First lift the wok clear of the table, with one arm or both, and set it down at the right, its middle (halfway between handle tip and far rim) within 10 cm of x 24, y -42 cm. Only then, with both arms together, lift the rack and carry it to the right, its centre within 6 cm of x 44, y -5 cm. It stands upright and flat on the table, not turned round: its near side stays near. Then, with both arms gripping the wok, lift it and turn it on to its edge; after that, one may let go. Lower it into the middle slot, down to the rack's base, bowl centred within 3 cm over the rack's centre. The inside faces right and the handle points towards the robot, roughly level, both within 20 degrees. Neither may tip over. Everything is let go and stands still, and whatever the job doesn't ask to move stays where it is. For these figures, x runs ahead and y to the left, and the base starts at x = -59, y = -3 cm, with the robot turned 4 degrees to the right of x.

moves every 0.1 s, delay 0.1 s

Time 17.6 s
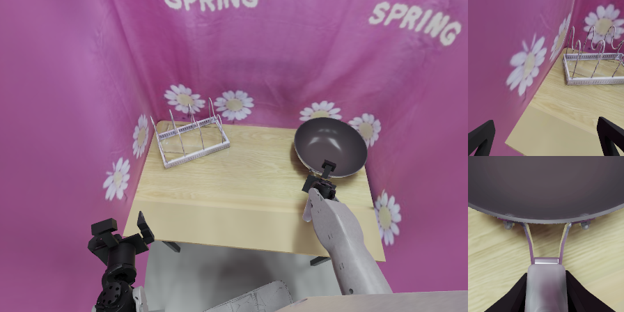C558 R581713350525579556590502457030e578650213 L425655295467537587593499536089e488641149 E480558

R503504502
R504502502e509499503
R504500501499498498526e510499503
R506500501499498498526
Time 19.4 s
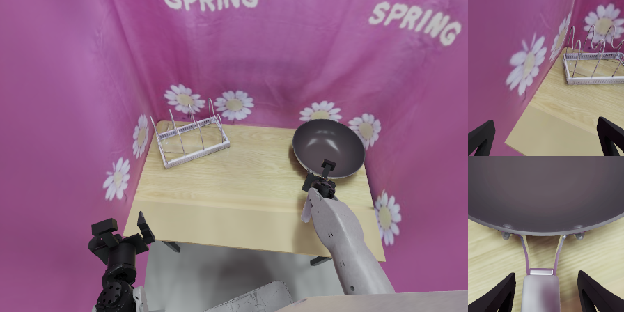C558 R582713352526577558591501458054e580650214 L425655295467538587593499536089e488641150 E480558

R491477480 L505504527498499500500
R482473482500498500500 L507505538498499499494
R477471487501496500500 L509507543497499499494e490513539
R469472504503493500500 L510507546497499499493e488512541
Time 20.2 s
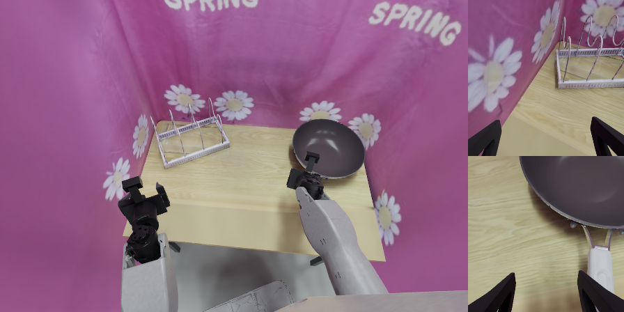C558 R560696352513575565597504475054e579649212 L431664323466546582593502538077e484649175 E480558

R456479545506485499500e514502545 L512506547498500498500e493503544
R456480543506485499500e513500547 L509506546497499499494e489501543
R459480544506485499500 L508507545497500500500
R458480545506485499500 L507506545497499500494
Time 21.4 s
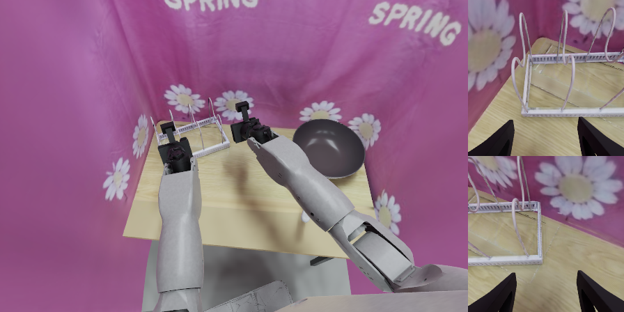C558 R501680398468562572592502539052e578644267 L442679374465559572591505541054e479645227 E480558

R460501520 L508500537498500500500
R472501513 L497500523
R481502506 L500500515
R492501503 L502499507e492495507
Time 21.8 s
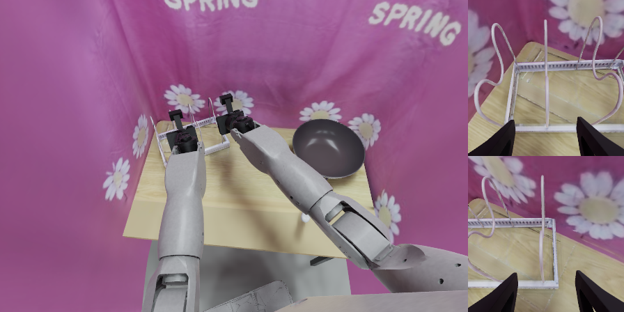C558 R488679405466560572591503541051e568640276 L445680386465561571591506540053e476640239 E480558

R500500502 L503499503e492498503
R502499502
R502499501 L494498500
R502498501 L495497500
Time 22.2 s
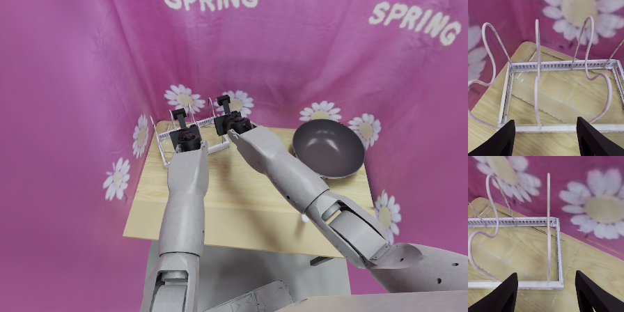C558 R485681405465561571591503542051e566640277 L447681388466561571592505540053e475639241 E480558

R502498501 L497497501
R502499501 L498497501
R501499501 L498497501
hold
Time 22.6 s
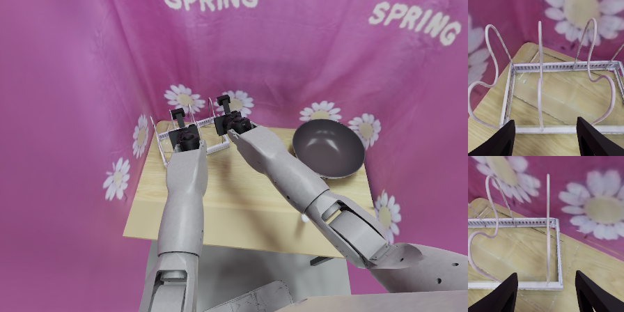C558 R486681405465561572591503542051e566640277 L446680388465561571591505540053e474639241 E480558

hold
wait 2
R499501504 L498502503500500500494
R497504507 L497505506500500500494
R492512515500499500490 L491512514499499500489
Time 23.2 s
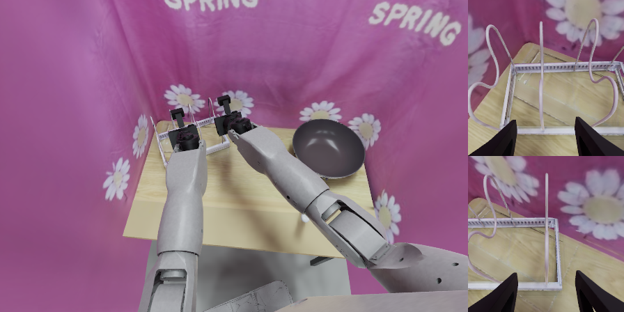C558 R486682406466561572591502541051e565639278 L446681388465561571591505540049e474638242 E480558

R485514523501499501490 L488516521500499500492e485483526
R483515526500499501487 L487516526500499500489e483479531
R480514525500499501493 L485513526500500501493
R483510521500499500492 L485510522500499501492
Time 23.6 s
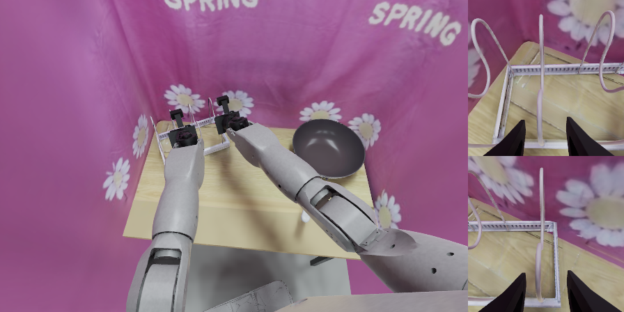C558 R483690414465560572591503542034e559634285 L441689395464562570591506541034e469633251 E480558

R486508516 L492509518500500500495
R489503511 L499505512
R492502506 L504502508
R494498502500500501473 L505498506501500499473
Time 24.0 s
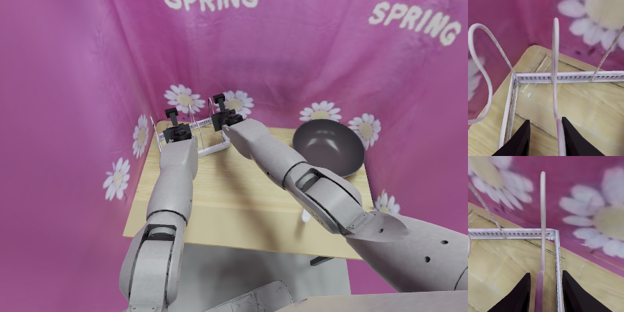C558 R480694421465560572591502542028e551627292 L435693401463561569590507542027e467626260 E480558

R496499499500500501473 L505500502500500499473e497497502
R496499498500500500488 L504498501500501499488e496499500
R497499498 L503498501
R497499498
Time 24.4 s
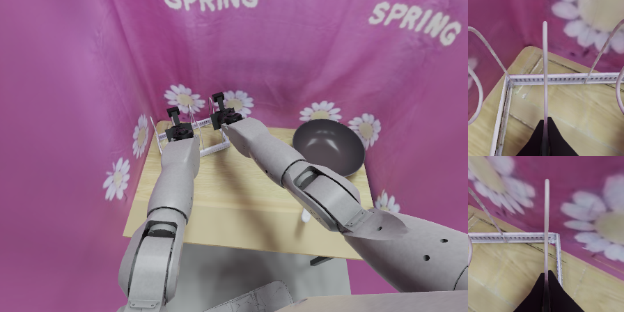C558 R479693422465560572591503542003e550626293 L437694402464562570591506542003e467625261 E480558

R497500498
R498497498 L501496500
R498493499 L501493500
R502485499 L505483501
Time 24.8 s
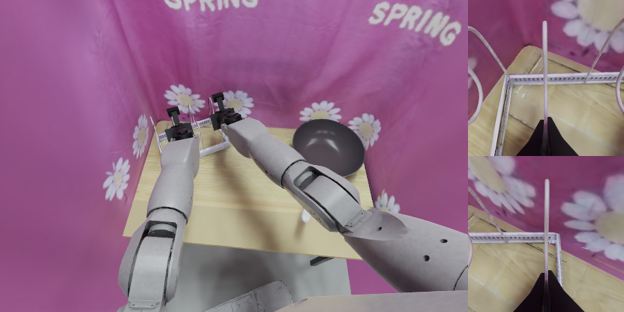C558 R479693421465560572591502542003e550627292 L437694402464562570591506541003e467625260 E480558

R507478501 L509476502
R511473502 L513471504
R517470506 L515466507504500501497e496503494
R514473508 L514467510505500501497e494500497
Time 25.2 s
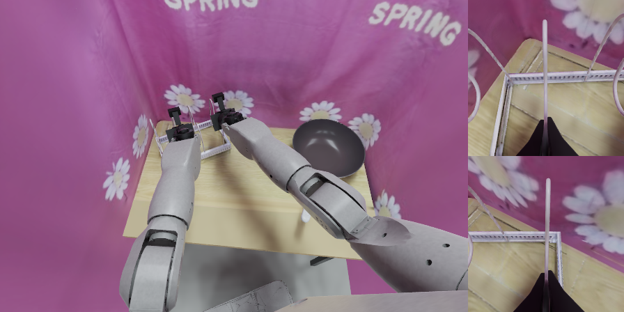C558 R481690418465563570590502543003e554630290 L440692398464565567591507542003e467628257 E480558

R510479508 L509469512505501501497
R504484507 L502476510504500501497
R501486506 L500480509503500501497
R499488505 L499483508503500501497
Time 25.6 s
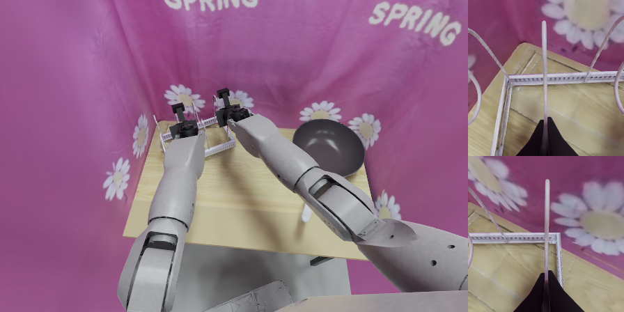C558 R485686419465562570590502543003e559631289 L444687399465565568591506541003e466629256 E480558

R499489505 L499483508504500501497
R499488506 L499482509504500501497
R499488506 L500482509504500501497
R499489506 L499483509504500501497
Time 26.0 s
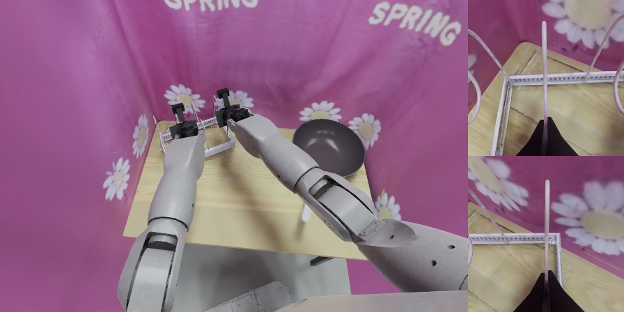C558 R485686419465562570590502543003e559632289 L443687399465565568591506541003e466629256 E480558

R499492504 L499486507503500501497
R499495502 L500490505
R500498500 L500494503
L500497501
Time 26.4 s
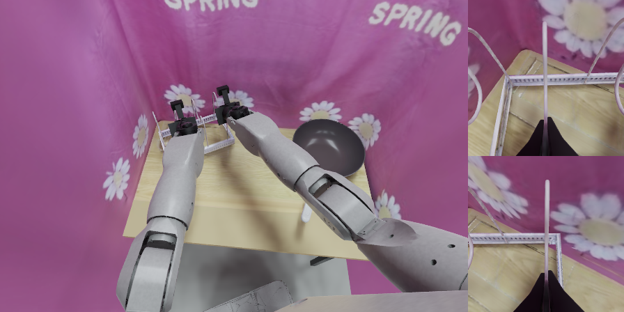C558 R484683420465560572591502542003e559631289 L443684401464563569591506541003e465629256 E480558

L500498501
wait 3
R506499497 L505497500
R511497495499502500498 L510496499500502500497
R527495490499505500498 L525493499500506500497
R540496485499508500498 L536492497500508500497
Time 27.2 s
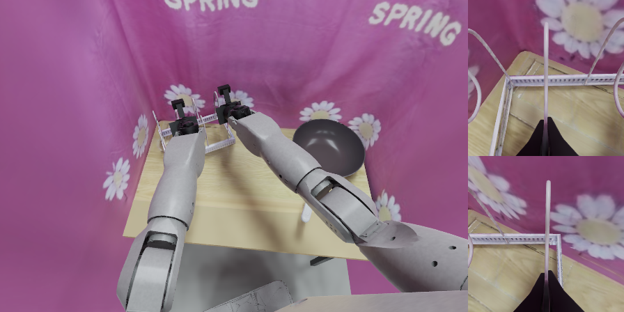C558 R486682419465560572591503542003e560632288 L444683401464562570591506541003e466629256 E480558

R552494481500510500498 L547493495500510499497
R559497476499511499498 L554495493499512499497e501507489
R560503475499511499498 L557501493498512499497e501505491
R558508474499511499498 L553505494499512499497
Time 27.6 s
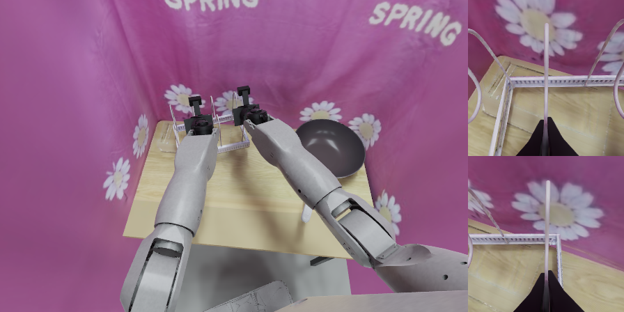C558 R507678412477560576596503527003e571640276 L463678401475561575596507526003e467632252 E480558

R554510476500511500498 L549512494499511499497
R551513476500510500498 L550517494499511500497
R544521478500509500498 L546523494498510499497
R540525481499508499498 L540526495498508499497
